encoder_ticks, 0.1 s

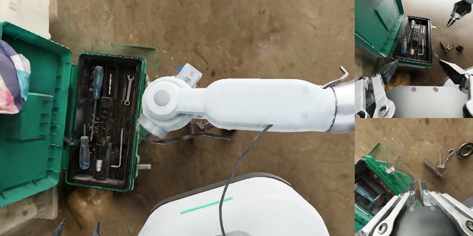R joints -24 62 -44 100 141 33 73, 352 3 180, 8 15 -99, -83 -54 -15, 10. L joints 154 -67 -62 -124 -26 -11 23, 127 332 294, 72 -26 -64, -34 -94 0, 101. Camera 284 -100 849, 4 14 -99, -34 -93 -15
1771,2758,1545,3190,3651,2427,2883,10,3795,1288,1348,637,1753,1922,2315,101

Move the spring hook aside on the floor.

1706,2717,1541,3213,3640,2514,2867,9,3795,1288,1348,637,1753,1922,2315,101
